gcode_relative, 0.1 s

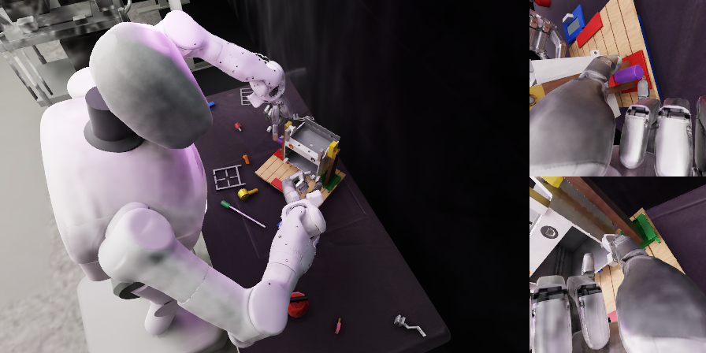R 518 -28 119, 89 45 0, 45 -89 0, 22, tips -49 -78 195, -46 -107 194, -27 -77 96, -7 -80 91, 11 -88 81. L 487 186 96, -50 -52 -69, 61 35 -71, 36, tips -50 73 194, -49 117 195, -27 77 97, -6 80 92, 12 87 83. Camera 120 -559 1063, 22 52 -83, 92 -40 -1

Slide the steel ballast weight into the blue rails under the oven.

T1 G91 G1 X0.4 Y-0.3 Z-0.1 A0.0 B0.0 C0.0 S25.0
T2 G91 G1 X4.1 Y4.6 Z6.1 A0.0 B0.0 C0.0 S39.3
